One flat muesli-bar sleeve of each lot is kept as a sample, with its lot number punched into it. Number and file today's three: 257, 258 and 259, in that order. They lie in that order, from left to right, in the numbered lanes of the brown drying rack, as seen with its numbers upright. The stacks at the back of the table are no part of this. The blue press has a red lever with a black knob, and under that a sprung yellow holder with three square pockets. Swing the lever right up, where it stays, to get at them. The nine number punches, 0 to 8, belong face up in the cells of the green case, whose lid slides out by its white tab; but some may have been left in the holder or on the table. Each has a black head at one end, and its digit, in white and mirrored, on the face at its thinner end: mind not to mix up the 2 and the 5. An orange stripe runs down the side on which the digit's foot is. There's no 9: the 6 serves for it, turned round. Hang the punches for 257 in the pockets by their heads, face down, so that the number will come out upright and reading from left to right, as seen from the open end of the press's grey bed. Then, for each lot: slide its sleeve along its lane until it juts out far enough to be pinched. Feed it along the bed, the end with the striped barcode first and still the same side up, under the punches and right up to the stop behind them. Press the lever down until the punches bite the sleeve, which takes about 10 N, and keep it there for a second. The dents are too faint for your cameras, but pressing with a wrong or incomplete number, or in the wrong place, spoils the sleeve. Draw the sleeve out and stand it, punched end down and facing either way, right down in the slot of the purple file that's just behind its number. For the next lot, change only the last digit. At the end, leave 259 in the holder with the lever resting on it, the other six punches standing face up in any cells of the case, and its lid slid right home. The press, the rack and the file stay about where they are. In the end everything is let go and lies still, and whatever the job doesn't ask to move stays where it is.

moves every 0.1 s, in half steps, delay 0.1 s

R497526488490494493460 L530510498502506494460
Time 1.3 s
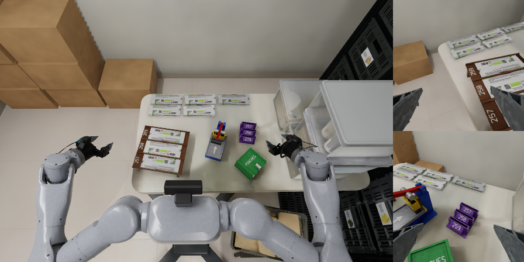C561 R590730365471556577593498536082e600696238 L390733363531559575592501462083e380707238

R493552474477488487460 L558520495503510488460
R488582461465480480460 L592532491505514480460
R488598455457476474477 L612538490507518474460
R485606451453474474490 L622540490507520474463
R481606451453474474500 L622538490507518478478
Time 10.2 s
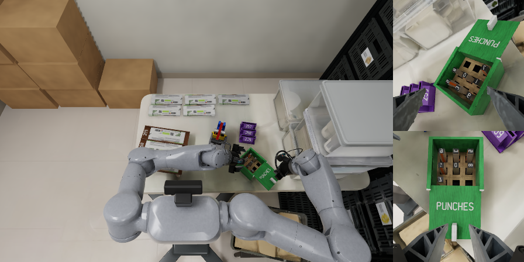C561 R597762336481596522574500567024e604680247 L559764352569569523479550416075e438723334

R496498504 L478460507536542532500
R498498502 L472464509536540534500
R498498502 L469464512536540534500
R498498502 L465466512534540534500
R498498502 L461464518534538534500
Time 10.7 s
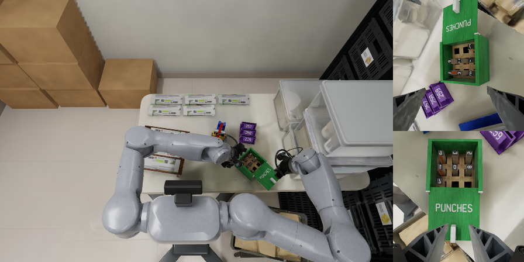C561 R597762336480596522574500567024e604680247 L553756352555581522436557448075e441694343

R498498502 L457464520534538536500
R498498502 L451466521532538538500
L447466523530538538500
L441466527528538539500
L439464529528538539500
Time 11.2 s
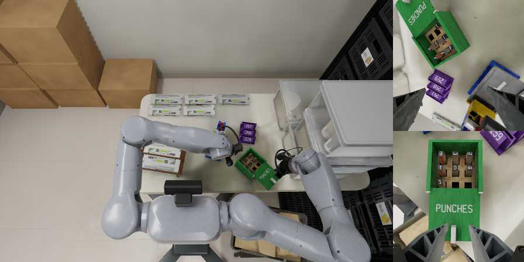C561 R596762336480595522574500568024e604680247 L539747357532590529407535494075e443670341

L436464533526538541500e491450484
L432464534524538541500e487458485
L446482535520530531500
L456500536515524525500
L475520527507512516500
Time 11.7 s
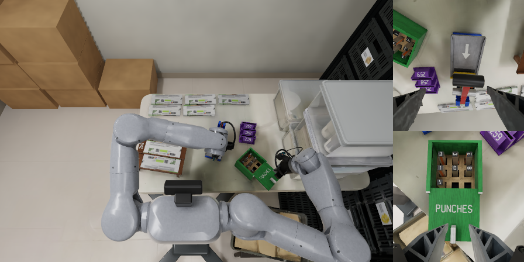C561 R596762336480595522574500567024e604680247 L525742364515591539404505526075e442660337

L493528520502502504500
L502522508
L500512500
hold
hold
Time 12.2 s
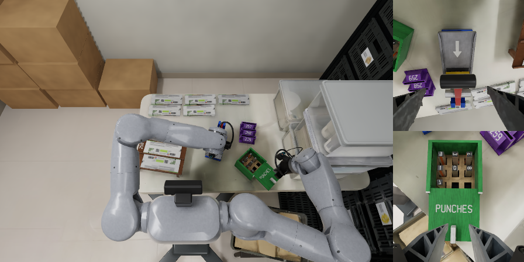C561 R596762336480595522574500567024e604680247 L523745368513591540404501529075e443661338

hold
L503520510
L505536522
L503542522
L503538518
L503532514
L503526510
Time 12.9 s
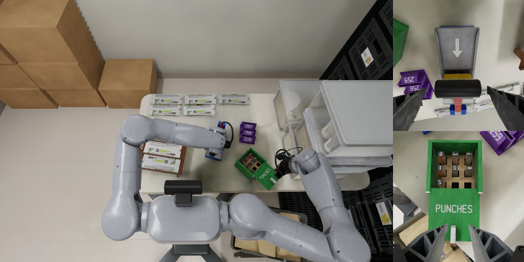C561 R596762336480595522574500567024e604680247 L524753372513590541404501529075e445665339

L500514506
L500506502
hold
hold
hold
L500500500500502500460
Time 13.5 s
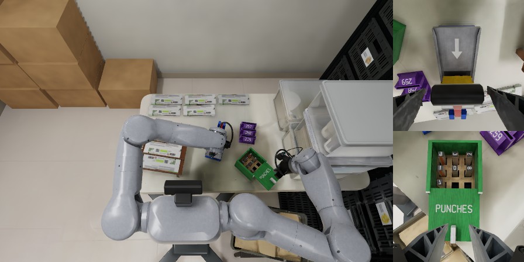C561 R596762336480595522574500567024e604680247 L525756373513591540404501529075e445667340

L500500500500502500460
L498500500500500500460
L502500498500500500460
L502500500500500500460
L500500500500500500460
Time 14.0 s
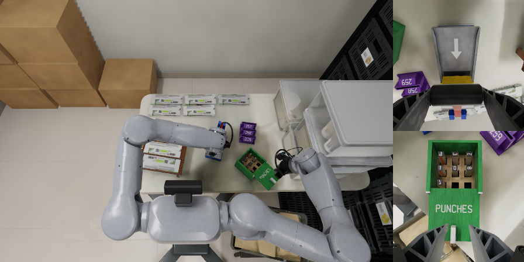C561 R596762336480595522574500567024e604680247 L524756373513591540405500530056e445666340

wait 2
L502484506
L505468512
L509446526502502498490
L512434535506502498490
L517432547508500498490
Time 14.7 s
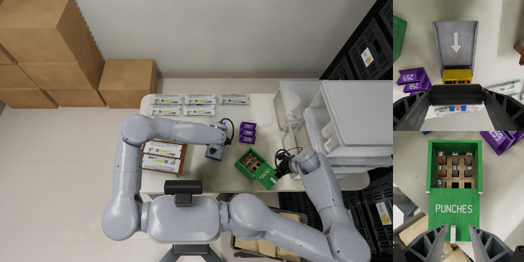C561 R596762336480595522574500567024e604680247 L525750376513591540405500531056e445665339

L519436553508498498490
L521444559508498496490e510502499
L521450563508500496490e512508501
L521464563506500496490
L521470563506498498490
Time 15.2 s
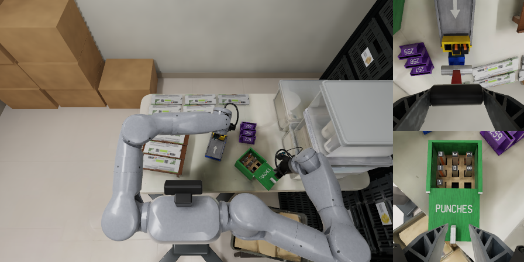C561 R596762336480595522574500567024e604680247 L530735390515588546405500531056e448663338

L521480565506498498490
L524486567
L524496567504500498490
L524502569506500498490e542542502
L521508557e540544502
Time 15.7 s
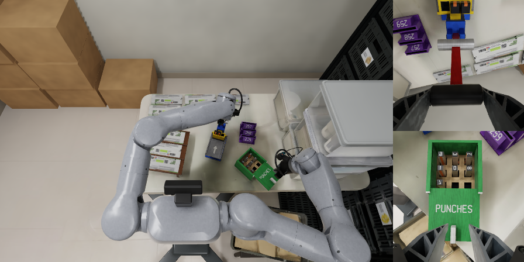C561 R596762336480595522574500567024e604680247 L535730407516585551405500531056e457666338

L519512547502500498490
L514514535
L509512526502498498490
L507508510
L502506500
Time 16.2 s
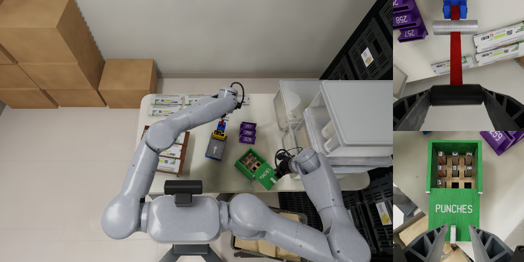C561 R596762336480595522574500567024e604680247 L538732418517583553405500530056e465674337

L502504498
L502504498
L502504498
L502504496
L502504496
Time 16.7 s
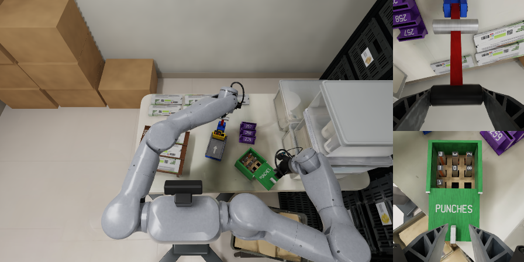C561 R596762336480595522574500567024e604680247 L538732418517583553405500530056e465674337

L502504496
R500500500500500500506 L502504496498502500514
R500500500500500500506 L502504496498502500513
L502504498498500500511
hold
hold
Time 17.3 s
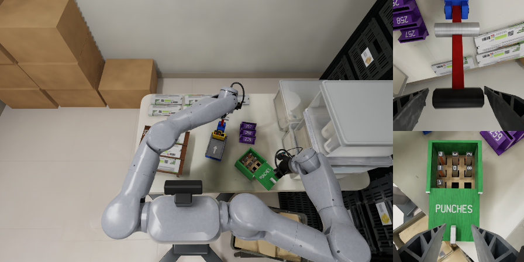C561 R596762336480595522574500567029e604680247 L539733417517583553405500530067e465674337

hold
L493478486
L491456472
L486456457494488494500
L479472441483476491500
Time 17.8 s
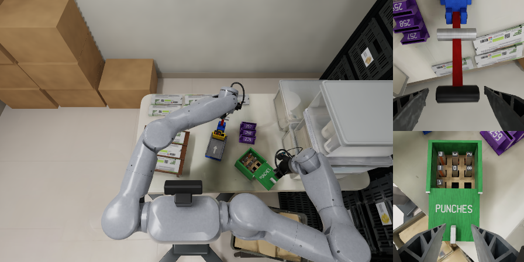C561 R596762336480595522574500567029e604680248 L537728412515585551403502526067e462671337

R474492505495500514500 L479508439475466489500
R446484509489502527500 L481532445471458488500
R417476516486504539500 L483550445467454488500
R397470519483504549500 L483550447469454488500
R391468522481502551500 L483550453469452488500
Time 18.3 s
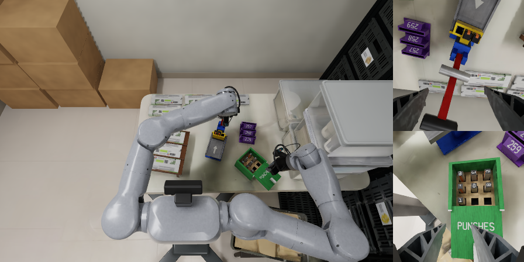C561 R583758338459590515573522564029e606682253 L532734398509593534401513490067e458672339

R391470520479502551500 L483550453469452490500
R391472518479504551500 L484548461471452489500
R391472518479504551500 L486546467471452488500
R391472518479502551500 L489544477471450488500
R391474518479502549500 L491542484473450487500
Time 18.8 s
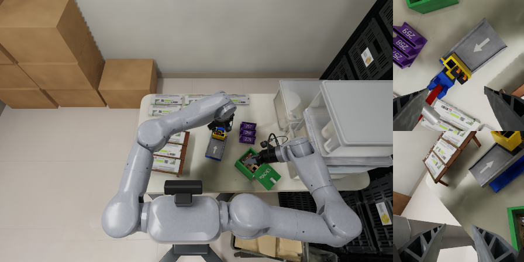C561 R555748343422562503554565554029e608687266 L528747388508599512418514445067e457679341

R393476516477502549500 L496536494473450485500e496520502
R390476512477502551500 L498532502475448485500e496518502
R390476512479502551500 L497526522479448487500
R390478512477502551500 L505522524477450481500
R402482509480502543500 L511526523481460483500
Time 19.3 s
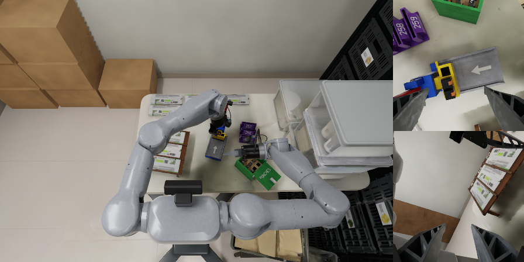C561 R527739348402519499518591537029e608692280 L528755388520598496453506412067e456686341

R414486507482500537500 L513532519485470487500
R438488503487500527500 L514530507492484492500
R454496500491498519500 L508524500498494498500
R478500499495500510500 L506510498
R492504496
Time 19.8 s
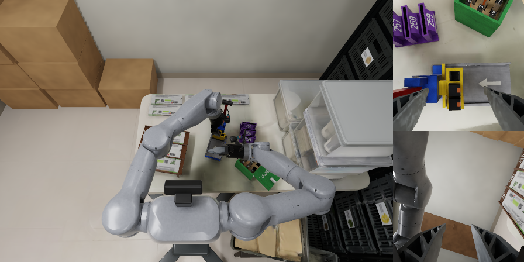C561 R511735350400494500494596526029e606698291 L530761390529595492470501405067e459692340

hold
hold
hold
L498500502500500500467
L500500500500500500467
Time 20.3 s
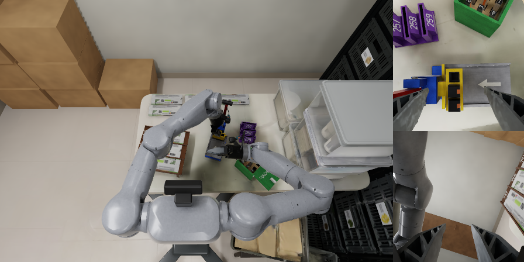C561 R510735350400493500493596526029e605698292 L530761390529596492470501405061e459692340

L500500500500500500479
hold
hold
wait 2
L500510502
L500518504502500500500
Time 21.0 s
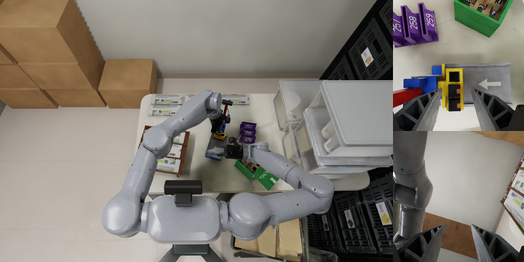C561 R511735350400492500493596526029e605698292 L530762391529596492470501405035e459693340

L500524506
L500524504502500500500
L500520502
L498518498
L498518500
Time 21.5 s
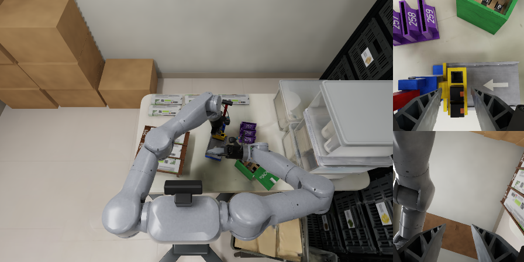C561 R510735350400492500493596526029e605698292 L531766392529596494470503405035e460695340

L498518500
L500510500
L500504500
hold
hold
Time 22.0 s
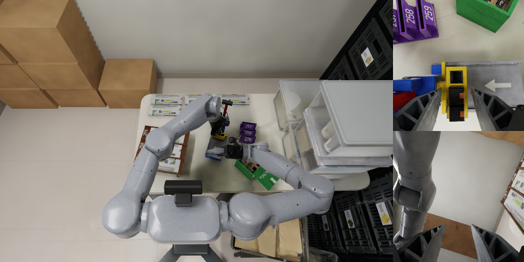C561 R510735350400492500493596526029e605698292 L530769392529596494470503405035e461696340

L500502500500500500466
L500502500500500500466
L500500500500500500480
L500500500500500500483
L500500500500500500483
